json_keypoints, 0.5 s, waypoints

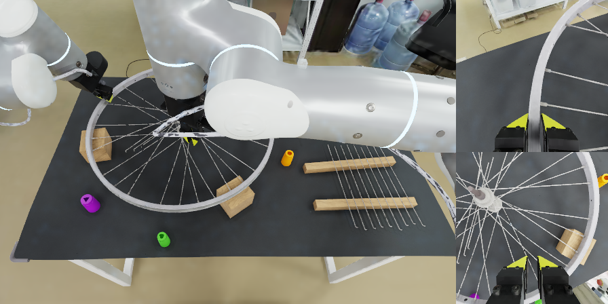R 534 78 212, 4 -1 -100, -47 -88 -1, 12. L 797 388 84, 32 -13 -94, -39 -92 0, 14. Camera 150 15 722, 56 -4 -83, -1 -100 4
{"right": {"points": [528.3, 78.7, 332.1, 541.0, 91.9, 212.4, 526.2, 63.9, 211.9]}, "left": {"points": [758.8, 403.7, 196.4, 790.3, 371.9, 83.7, 803.5, 403.4, 83.7]}}

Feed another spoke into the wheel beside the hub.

{"right": {"points": [501.3, 6.1, 309.6, 515.0, 21.6, 190.0, 502.0, -12.5, 189.6]}, "left": {"points": [758.7, 403.7, 196.4, 792.9, 378.4, 83.8, 800.6, 396.9, 83.7]}}
